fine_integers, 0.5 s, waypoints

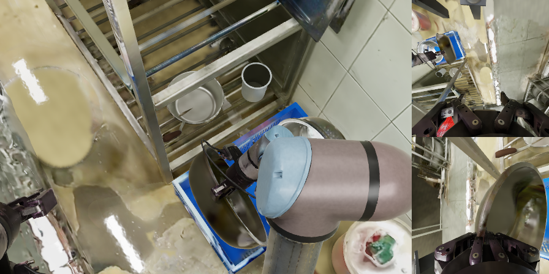R 395 -77 466, -16 61 -77, 19 -75 -64, 4. L 381 284 984, 49 2 -87, -3 100 0, 87. Camera 142 26 1682, 34 -11 -93, -30 -95 0
39495,-7678,46550,-24381,-3030,1127,413,38108,28397,98362,-385,26249,122,8726

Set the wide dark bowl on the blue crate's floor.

39153,-7137,35767,-24273,-3102,1293,0,38108,28398,98364,-385,26249,122,8726
